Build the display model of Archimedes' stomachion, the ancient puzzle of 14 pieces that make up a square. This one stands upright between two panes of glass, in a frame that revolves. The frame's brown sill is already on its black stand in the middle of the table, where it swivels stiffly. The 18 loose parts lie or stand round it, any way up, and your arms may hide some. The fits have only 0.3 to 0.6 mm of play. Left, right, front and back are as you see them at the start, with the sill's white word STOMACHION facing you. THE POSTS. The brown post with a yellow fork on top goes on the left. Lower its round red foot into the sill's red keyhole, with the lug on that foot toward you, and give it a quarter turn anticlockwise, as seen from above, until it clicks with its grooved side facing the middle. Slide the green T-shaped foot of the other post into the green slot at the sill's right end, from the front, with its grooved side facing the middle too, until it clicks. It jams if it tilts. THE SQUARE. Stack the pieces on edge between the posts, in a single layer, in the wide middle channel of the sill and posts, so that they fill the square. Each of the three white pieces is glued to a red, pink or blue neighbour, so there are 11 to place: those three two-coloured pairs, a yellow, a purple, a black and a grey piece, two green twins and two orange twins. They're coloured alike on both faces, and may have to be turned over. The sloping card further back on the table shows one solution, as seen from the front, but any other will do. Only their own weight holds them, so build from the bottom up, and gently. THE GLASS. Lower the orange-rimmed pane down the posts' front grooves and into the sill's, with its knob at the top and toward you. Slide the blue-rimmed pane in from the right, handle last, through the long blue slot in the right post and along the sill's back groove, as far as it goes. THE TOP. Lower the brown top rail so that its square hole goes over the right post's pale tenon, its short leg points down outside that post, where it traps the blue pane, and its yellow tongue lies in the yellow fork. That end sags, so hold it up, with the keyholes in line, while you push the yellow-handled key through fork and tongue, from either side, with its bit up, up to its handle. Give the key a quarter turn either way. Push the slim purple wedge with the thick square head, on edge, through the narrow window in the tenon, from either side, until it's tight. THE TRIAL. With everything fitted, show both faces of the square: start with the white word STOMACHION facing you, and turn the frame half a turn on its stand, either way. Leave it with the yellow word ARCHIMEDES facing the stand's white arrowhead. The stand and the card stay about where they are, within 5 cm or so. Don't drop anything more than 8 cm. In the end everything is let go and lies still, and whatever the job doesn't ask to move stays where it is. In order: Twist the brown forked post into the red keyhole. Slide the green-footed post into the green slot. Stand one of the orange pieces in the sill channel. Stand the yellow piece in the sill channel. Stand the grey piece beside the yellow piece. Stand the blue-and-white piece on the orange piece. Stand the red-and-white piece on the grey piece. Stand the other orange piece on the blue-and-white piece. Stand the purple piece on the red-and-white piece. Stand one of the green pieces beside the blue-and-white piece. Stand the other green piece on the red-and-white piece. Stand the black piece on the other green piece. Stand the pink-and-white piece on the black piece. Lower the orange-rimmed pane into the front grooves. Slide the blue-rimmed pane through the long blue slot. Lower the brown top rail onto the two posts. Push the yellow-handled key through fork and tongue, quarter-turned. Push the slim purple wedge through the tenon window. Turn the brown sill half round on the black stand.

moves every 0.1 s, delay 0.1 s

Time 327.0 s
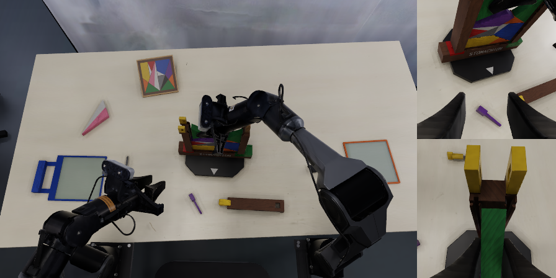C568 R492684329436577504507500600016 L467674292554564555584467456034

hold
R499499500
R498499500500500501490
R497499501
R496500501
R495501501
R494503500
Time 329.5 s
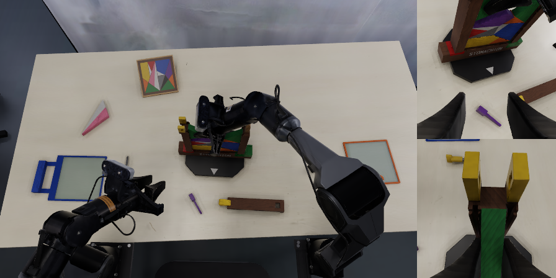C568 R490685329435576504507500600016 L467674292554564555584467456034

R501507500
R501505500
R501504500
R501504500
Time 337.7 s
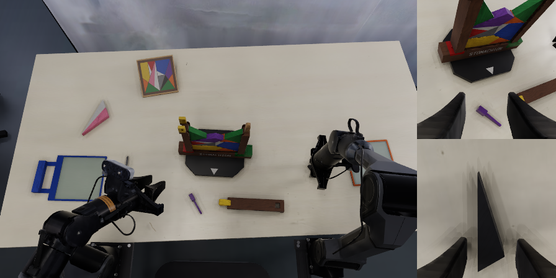C568 R582726314499600499485499401040 L467674292554564555584467456034

R498501500501500500460
R498501500501500500460
R498501500500500500474
R499500500500500500480
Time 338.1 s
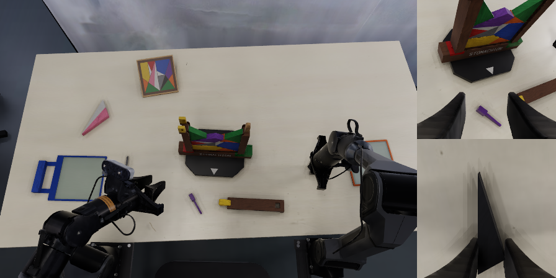C568 R582726314499600499485499401020 L467674292554564555584467456034

R499500500500500500480
R499500500500500500480
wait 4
R499492500
R500484499
R499475500
R499469501
R485472504504494499490
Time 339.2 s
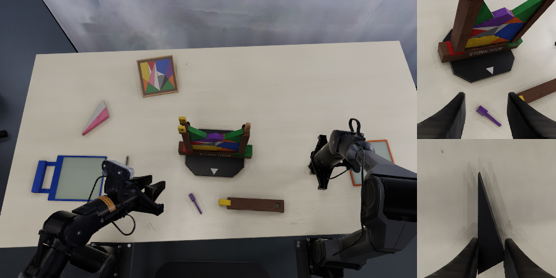C568 R582722314499600499486499401020 L467674292554564555584467456034

R471477506507488498490
R453483504511481498490
R443488500514478499490
R436491495516476501490
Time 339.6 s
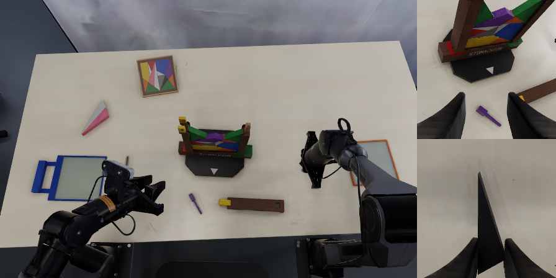C568 R570716314499600505501505400020 L467674292554564555584467456034

R434491493518475502490
R434491488518472504490
R435492484518470505490
R441492484518467505490
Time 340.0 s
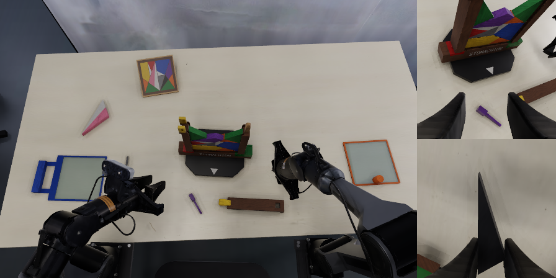C568 R549715309492598521530522407020 L467674292554564555584467456034

R446492486518465505490
R451491489518464504490
R455491490518462503490
R459490492519462502490
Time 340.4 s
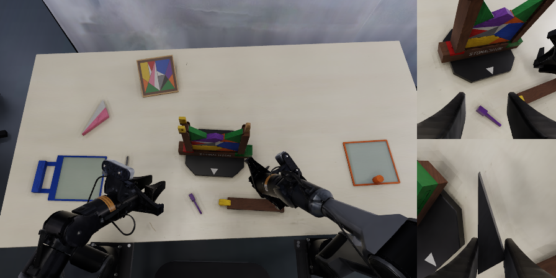C568 R531715302477592531560538430020 L467674292554564555584467456034

R461490493519461501490
R463490494520462500490
R465491495520461499490
R467492495520462498490
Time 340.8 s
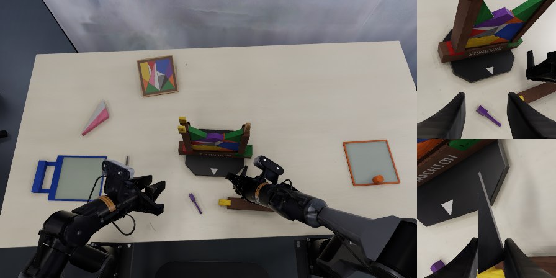C568 R519713298462586535581549468020 L467674292554564555584467456034

R469494494521462497490
R470495494521463497490
R471495495522463497490
R472495495523463497490
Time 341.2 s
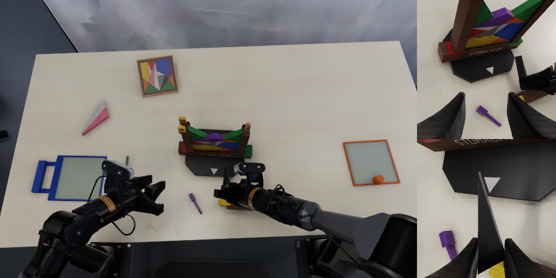C568 R510712296450580534586549513020 L467674292554564555584467456034

R472495494523464497490
R472495492524464497490
R472495491524464498490
R472494490525464499490
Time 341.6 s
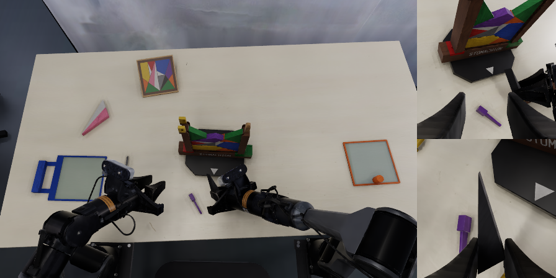C568 R502711293440574530574538555020 L467674292554564555584467456034

R472494488525464500490
R473493486526465501490
R473492485526466501490
R476492485524470502490 L504510498493501499500
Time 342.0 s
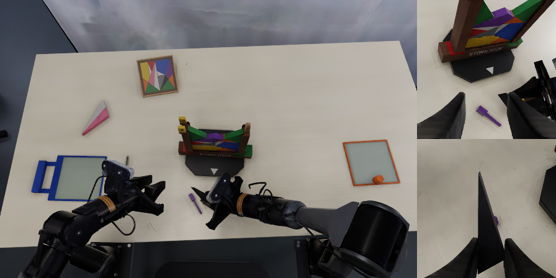C568 R495711288430568523547519586020 L467674292554564555584467456034

R478493485522472503490 L509519495487501499500
R481492488518477504490 L514529490479501498500
R484492490515481504490 L516538486473501498500
R488493494510488503490 L518541481468501497500
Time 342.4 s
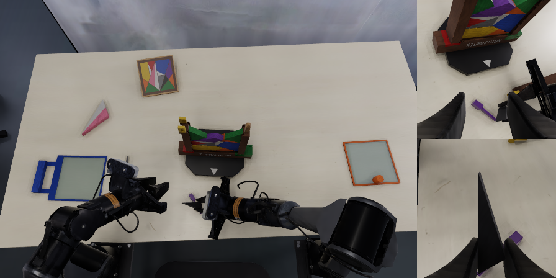C568 R490711283424563515520500598020 L470678292555569547583461460034

R492493498506494503490 L519541477467501496500
R494494501503497502490 L518535477469501495500
R494494502502498502490 L516529477472501495500
R495494502502499502490 L514522480476501496500
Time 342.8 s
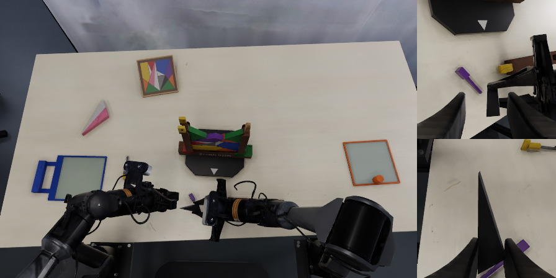C568 R488711282422561513512495599020 L475690287558578524581447476034

R494494502502499502490 L512517483480501497500
R496495502 L508511487487501498500
R497496502 L505505491492501498500
R498497501 L503502493495501499500
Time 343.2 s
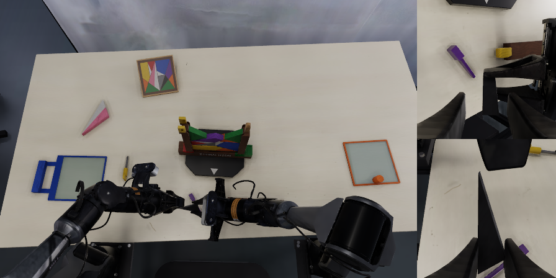C568 R487710282421561513511494599020 L478696284560579511580441487034

R499498500 L502502494496502499500
L502502494496501499500
L502502494496501499500
L502501495497501499500
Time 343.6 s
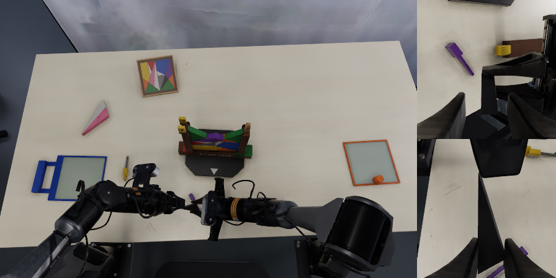C568 R487710282421560513511494599020 L478696283561579509579441487034

L501501497
hold
hold
hold
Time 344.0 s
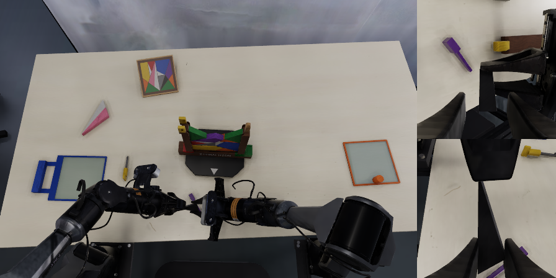C568 R487710282421560513511494599020 L479696282561579507579440488034

hold
L504505502
L509509503
L508508504
L507508505
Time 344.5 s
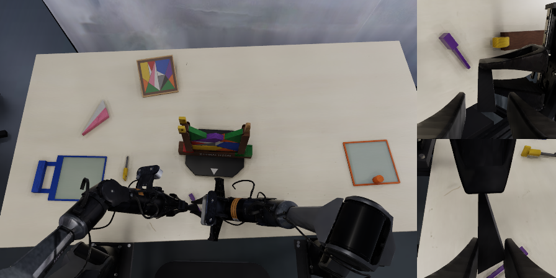C568 R487710282421560513511494599020 L480698281562579504578439488034

L507508505502499501500
L506509505
L505507505
L505507505
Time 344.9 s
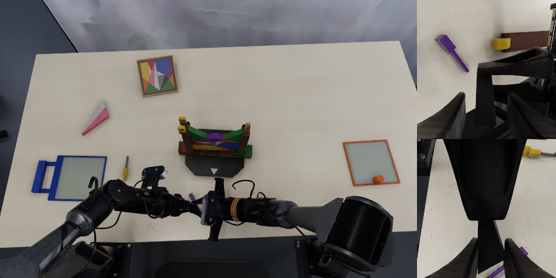C568 R487710282421560513511494599020 L482700281561579504579439488034

L505507505
L505508505
L504506504
L502504504502500501466
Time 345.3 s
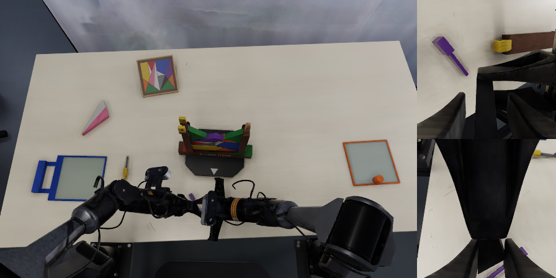C568 R487709282421560513511494599020 L484703282561579504579439488034

L500502504502500501466
L500501504502500501480
L500500504502500500486
L500500504502499500486
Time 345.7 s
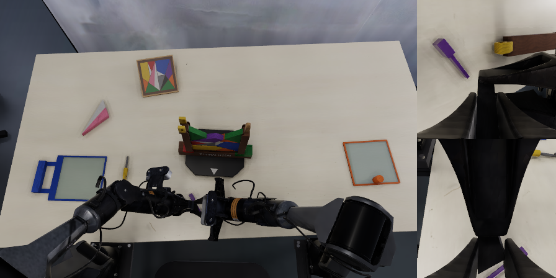C568 R487709282421560513511494599020 L485703282561579504579440488015

L500500504502500501486
L500500503
L500500502
L500500502
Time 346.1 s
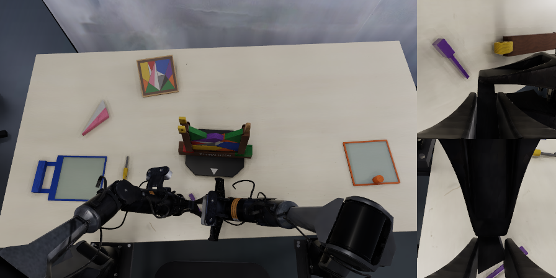C568 R487710282421560513511494599020 L485703282561579504579440488015

L500500502
L500500502
L500499502
hold
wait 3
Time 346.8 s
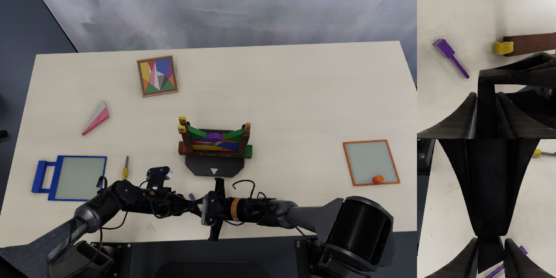C568 R487710282421560513511493599020 L485704282561579505579440488015

R499499500
R500498501
R500498501500500501524
R500498501500500501524
R499498500500500500519
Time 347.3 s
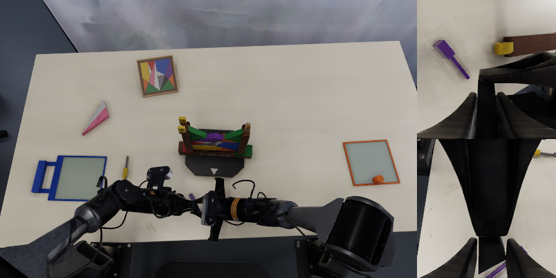C568 R487709282421560513511493599032 L485703283560580505579441487015

L500500497
L500500496
R501502500 L500501496
R502503500 L500501496
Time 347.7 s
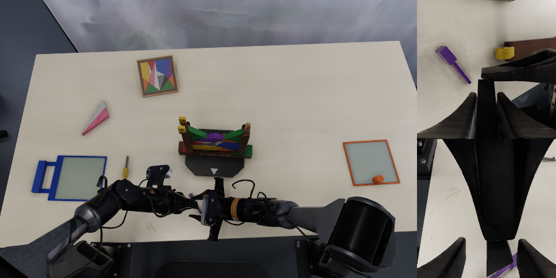C568 R487708282420559513511493599042 L485703284560580507580441487015

R509496499 L500500497
R517489498 L500501497
R525485495 L500501497
R532486494 L500501498
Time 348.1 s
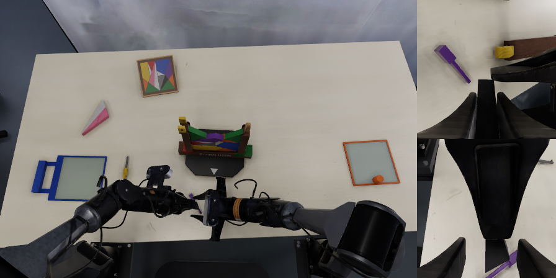C568 R489705282420559513511493599042 L485703283560580506580441486015

R527494510503505495500 L499503497493494499490
R521502526506509492500 L499505496487488499490
R522510544510514485500 L498507495480481498490
R526511556512517481500 L497507495476476498490
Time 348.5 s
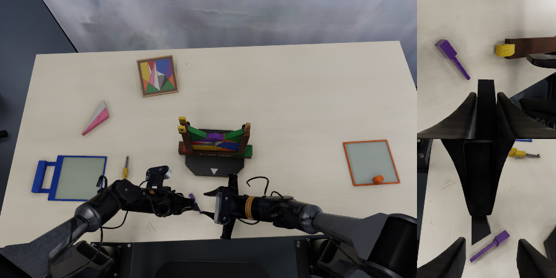C568 R496703285424562519515488598042 L484704283561579504580440495015

R535515555508518474500 L497507495473473497490
R543520549502517470500 L497506495471471497490
R540521531497513472495 L498506495469470497490
R529519512492507479495 L499503497478479498490
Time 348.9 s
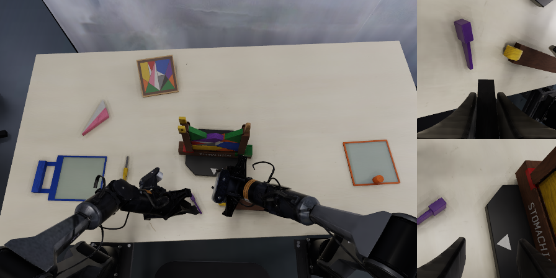C568 R505705302446575538527472592042 L483706281563578500573441534015

R515514498490501488500 L500502498488488499490
R514516490483498488500 L499502498486486498490
R503512475475491491500 L498503497479479497490
R493508461469485494500 L498504497472472497490
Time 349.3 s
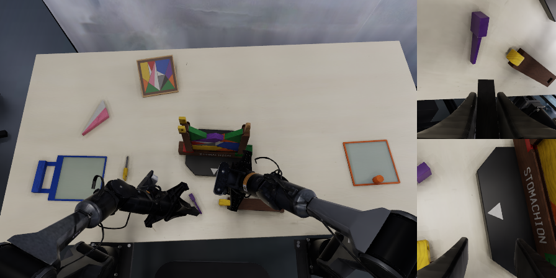C568 R511709303461586532525477594038 L483707281565576498564447556015

R475498453468479504495 L499503497469470496490
R464490452470477513495 L499502498468470496490
R458488461476479519500 L499501499468470495490
R456489469480481521500 L500501500468470495490
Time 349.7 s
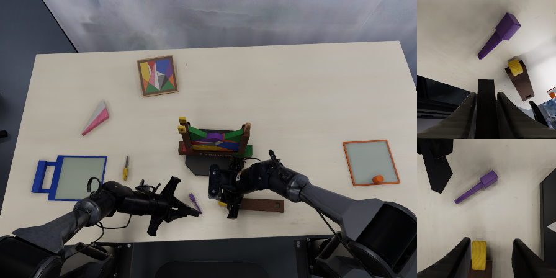C568 R504707290455589495504508600034 L482708280570572496538468587015

R461492480486486520500 L500500501469471495490
R467493487489490518500 L500500501469471495490
R480497493493494512500 L500499502471474495490
R490499496496497506500 L499499502473476495490
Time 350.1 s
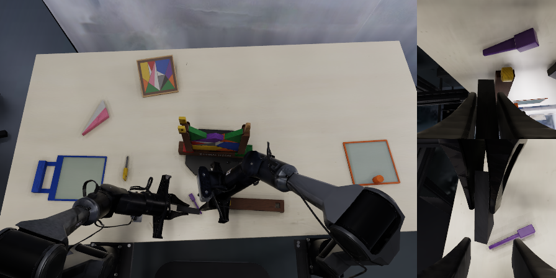C568 R492704284441577475486521597034 L482709281575566496507497600015

R496501498497499502500 L499499502478481496490
R499502498 L500499501482484496490
R499503498 L500499500488490497490
R499503498 L500499499493494498490
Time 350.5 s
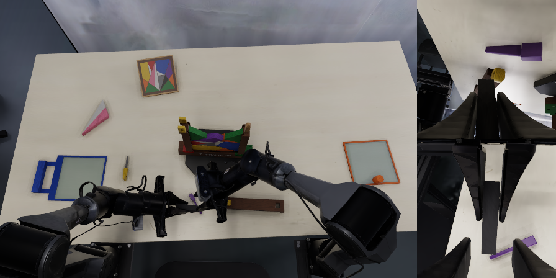C568 R491703284439574473484522596034 L482708281578562498488518598015

R499502498 L500500499496497499490
L500500498497498500490
L500500498497498500490
L500500498497498500490
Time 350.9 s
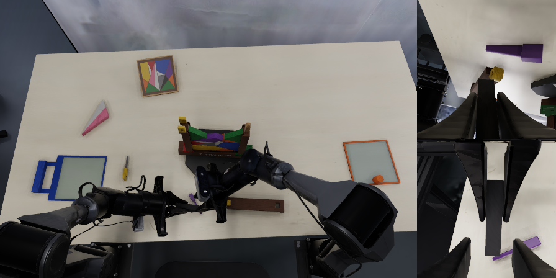C568 R491704283439574471484524596034 L482708282579561499485522597015

hold
hold
hold
hold
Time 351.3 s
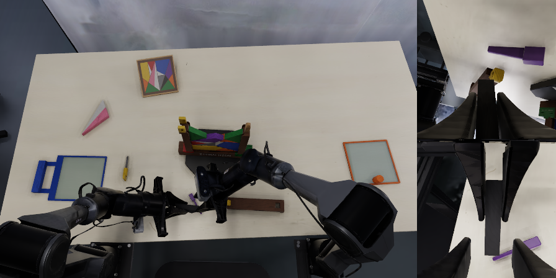C568 R491704283439574471484524596034 L482709281579561498484524596015

R497505499
R493510498
R491513497
R490513497
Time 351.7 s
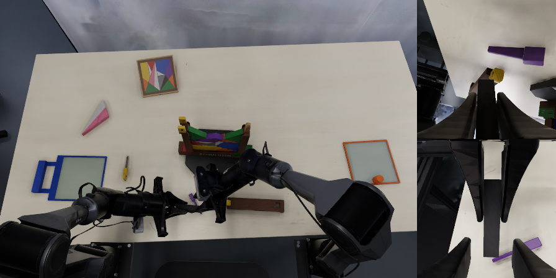C568 R490705283439573471484525595034 L482709281579561498483524596015

R491511497502499500500
R493509498
R494508499
R494508499
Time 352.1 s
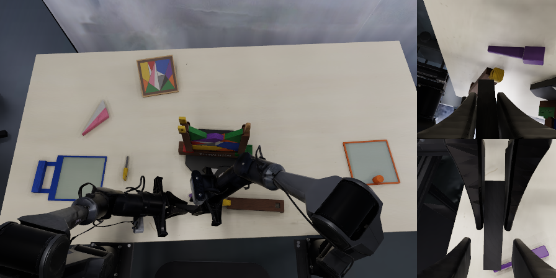C568 R487709281439573470483525595034 L482708281579561499483524596015

R494508499
R494507499
R495505499502501500466
R497503500502501500466
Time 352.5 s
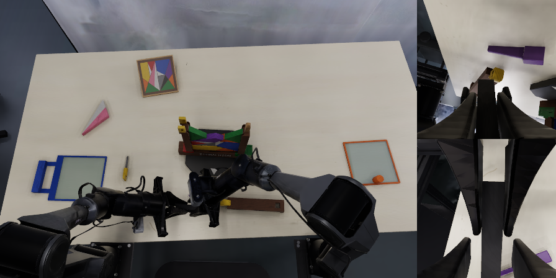C568 R486711281439573470483525595027 L482708281579561499483524596015

R499502500501500499480
R500502501501500499486
R499502501501500499486
R499502500501500499486
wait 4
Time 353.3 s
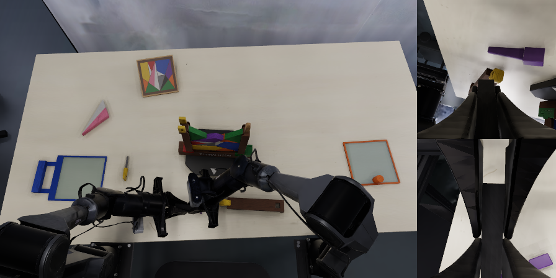C568 R485711281439573471483524596015 L481709281579561499483524596015

L501499501500500499519
L501499501500500499519
L501499500500500499515
R502499499
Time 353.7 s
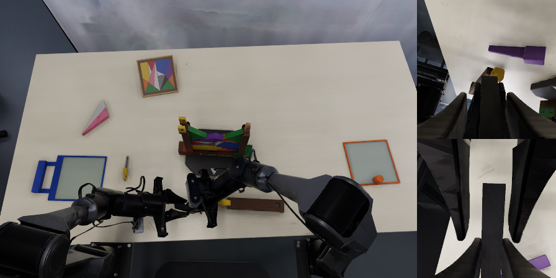C568 R485712281439574472483523596015 L482708281579561498483524596032

R502498498
R502498499
R502499499
R501499499 L494498500
R501499498 L488494501
R501499498 L485486500
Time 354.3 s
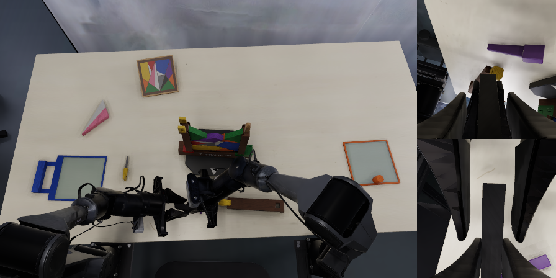C568 R485712281439574471483523596015 L481708282580560500482524595033

L484480498
L487477500507504503500
L488477502515507504500
L489481504525511506500
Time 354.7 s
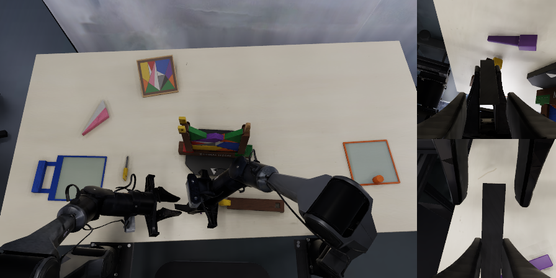C568 R485712281439574471483524596015 L477702282579561500484520597033

L489484505532513507500
L489487506537515508500
L488488508539516510500
L487490510540515512500
